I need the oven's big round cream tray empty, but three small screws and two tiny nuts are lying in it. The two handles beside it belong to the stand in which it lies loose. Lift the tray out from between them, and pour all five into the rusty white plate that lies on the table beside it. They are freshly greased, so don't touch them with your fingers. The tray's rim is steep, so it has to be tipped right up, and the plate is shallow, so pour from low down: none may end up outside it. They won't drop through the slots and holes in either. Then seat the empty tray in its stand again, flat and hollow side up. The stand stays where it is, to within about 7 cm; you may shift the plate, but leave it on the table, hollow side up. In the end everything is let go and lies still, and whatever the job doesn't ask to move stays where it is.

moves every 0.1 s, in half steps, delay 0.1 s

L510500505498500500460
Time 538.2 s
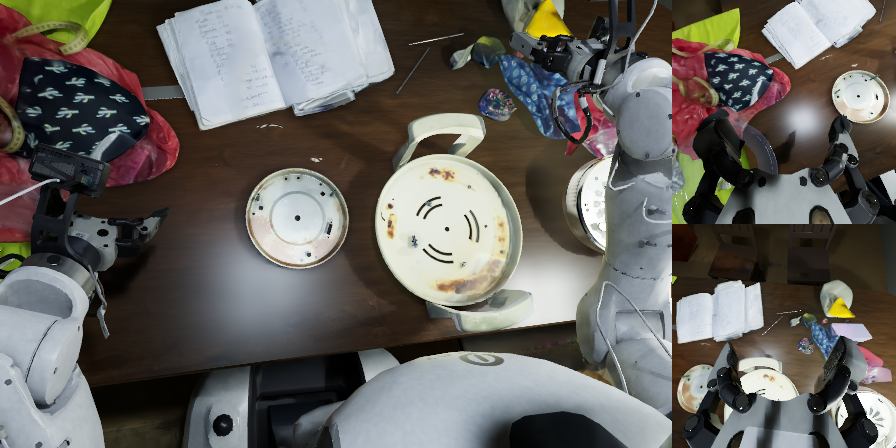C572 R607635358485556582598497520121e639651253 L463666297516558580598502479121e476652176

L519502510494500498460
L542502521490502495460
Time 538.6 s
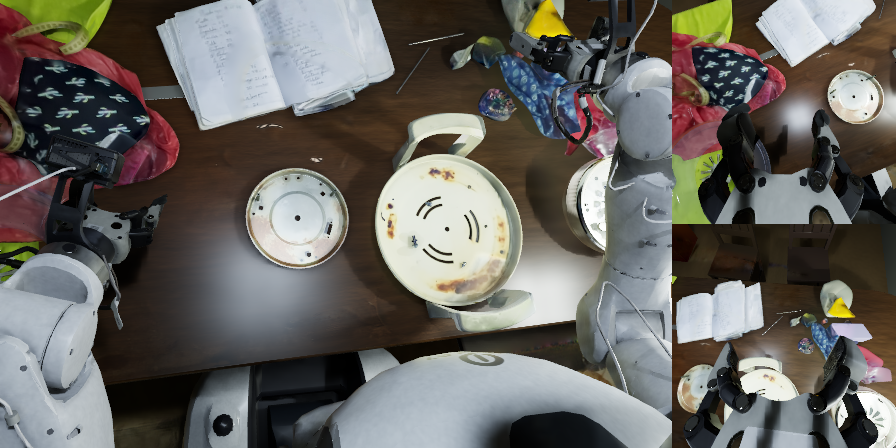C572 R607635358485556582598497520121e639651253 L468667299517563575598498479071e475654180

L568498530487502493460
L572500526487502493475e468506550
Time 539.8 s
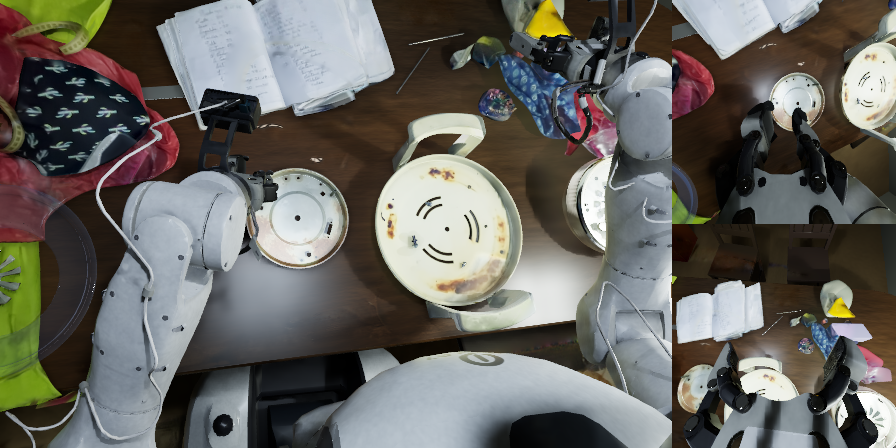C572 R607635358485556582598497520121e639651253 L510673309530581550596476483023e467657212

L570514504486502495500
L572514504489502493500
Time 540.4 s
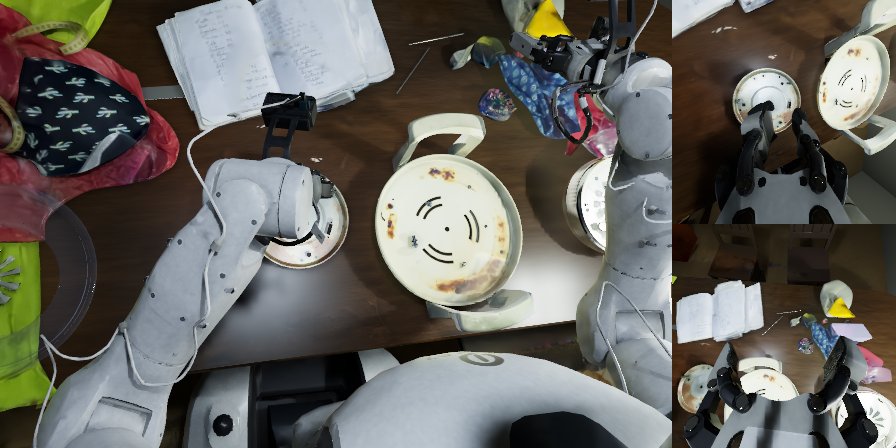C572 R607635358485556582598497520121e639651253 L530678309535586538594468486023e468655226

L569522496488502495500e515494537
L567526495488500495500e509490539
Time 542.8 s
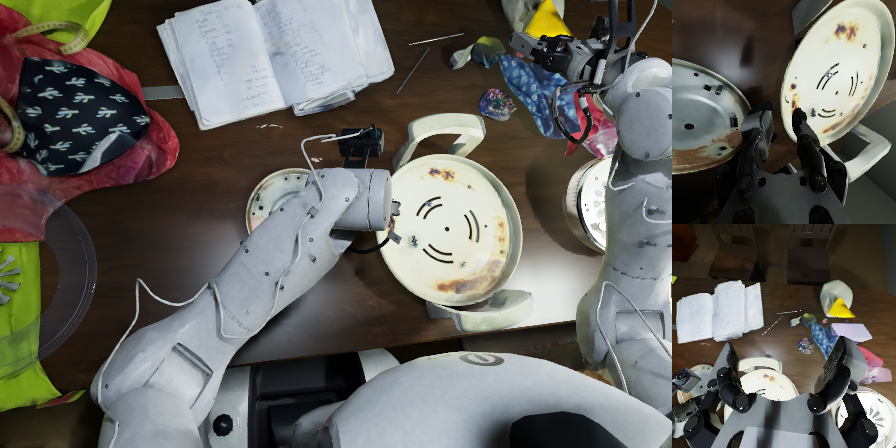C572 R607635358485556582598497520121e639651253 L562698306541588522591459491023e481655237

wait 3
L506514496
L510526495
L509530493
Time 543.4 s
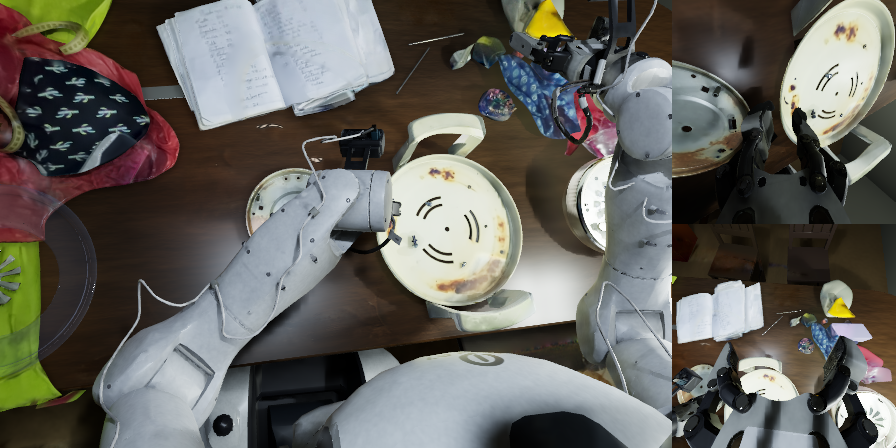C572 R607635358485556582598497520121e639651253 L563699306542588523591459491023e482656236

L504518496
L504514496
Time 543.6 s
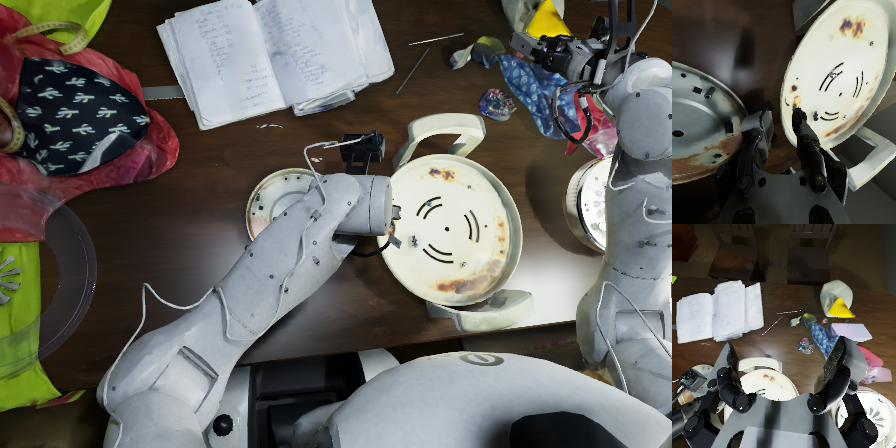C572 R607635358485556582598497520121e639651253 L564702305542588522591459491023e483656235

L506514498
L504514496
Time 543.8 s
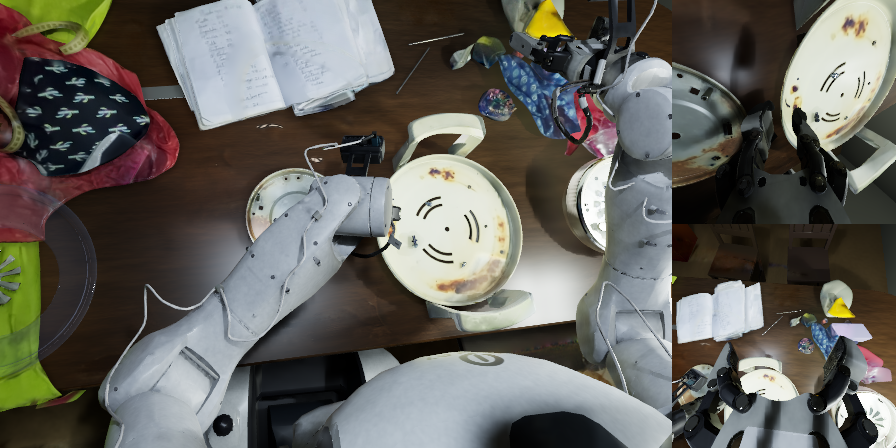C572 R607635358485556582598497520121e639651253 L564703305542588523591459491023e483656235

L502512498
L504512498
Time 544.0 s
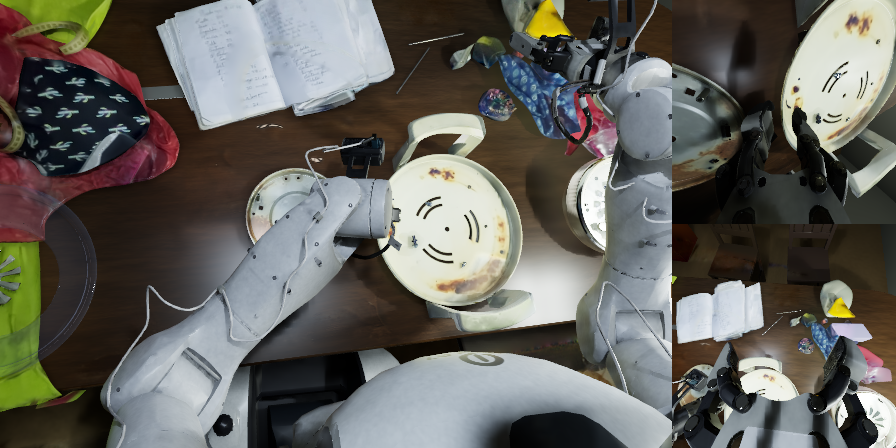C572 R607635358485556582598497520121e639651253 L565704305542588522591459491023e484656234

L504512498
L504510498
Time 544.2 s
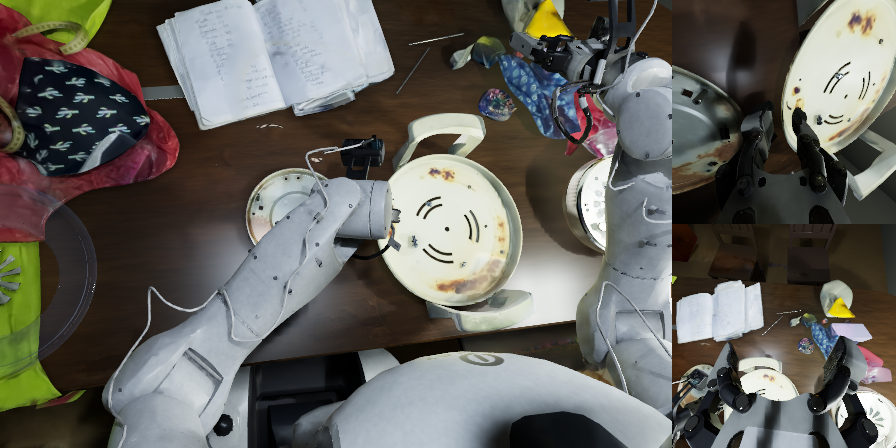C572 R607635358485556582598497520121e639651253 L565706305542588523591459491023e484657234

L502508498
L502504498500500500478
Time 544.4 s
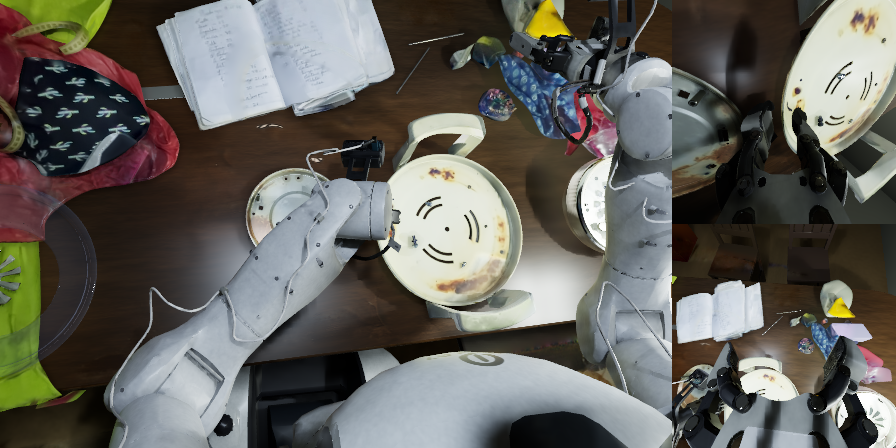C572 R607635358485556582598497520121e639651253 L565707305542588522591459491023e484657234

L500502498500500500478
L500500500500500500489
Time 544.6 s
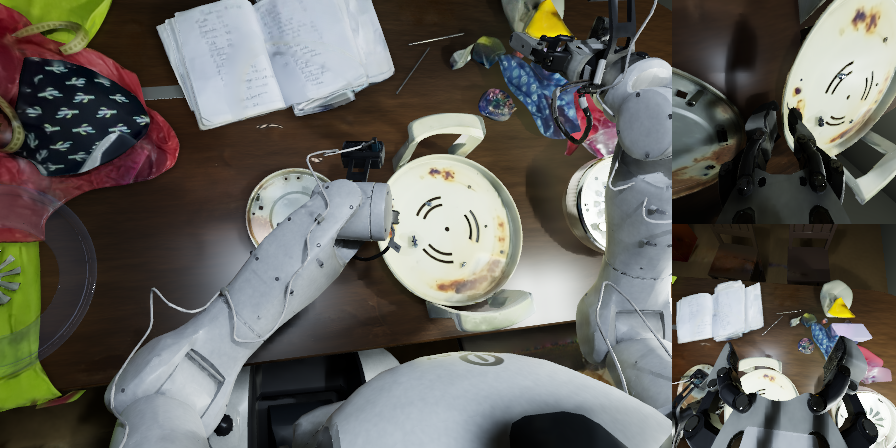C572 R607635358485556582598497520121e639651253 L565707305542588522591459491008e484657234

hold
hold
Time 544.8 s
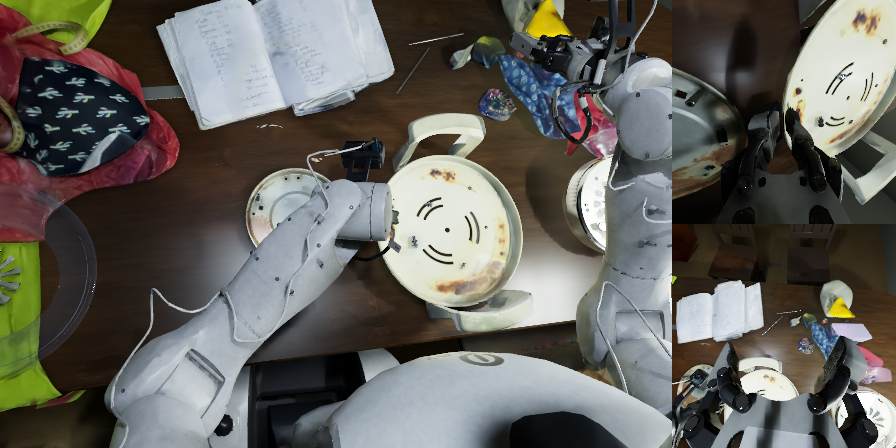C572 R607635358485556582598497520121e639651253 L565707305542588522591459491004e484657234

hold
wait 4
L498482502
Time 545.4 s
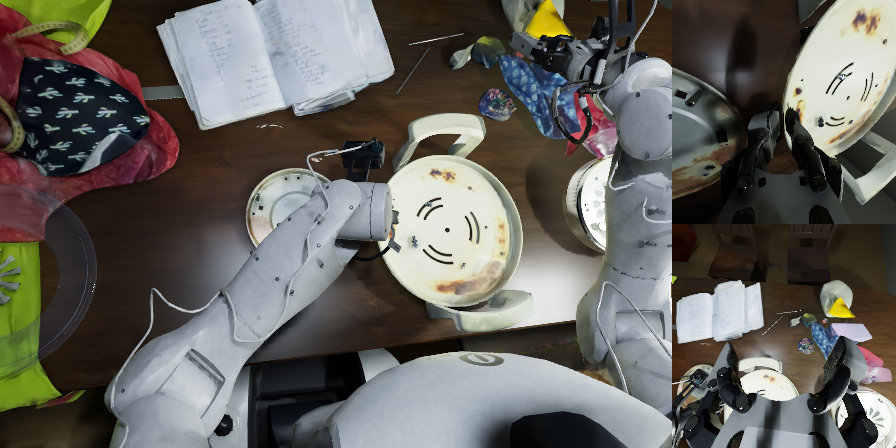C572 R607635358485556582598497520121e639651253 L565707305542588522591459491004e484657234

L496464504
L498426506
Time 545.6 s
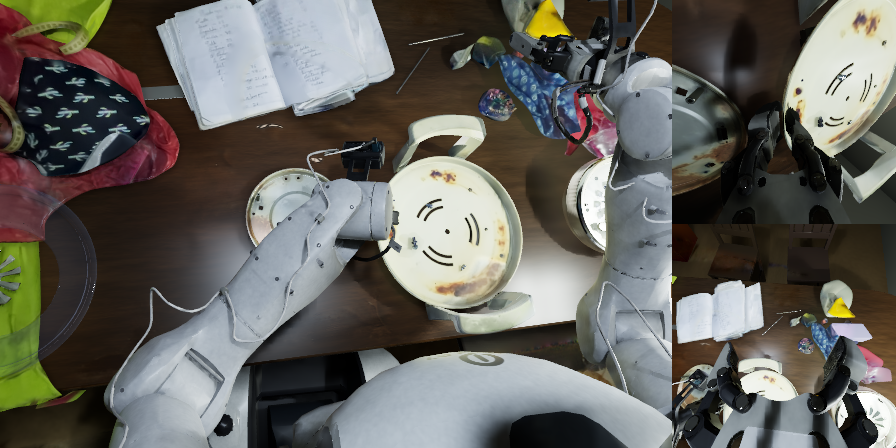C572 R607635358485556582598497520121e639651253 L565705304541588521591459491004e484656234

L500396506
L503382508
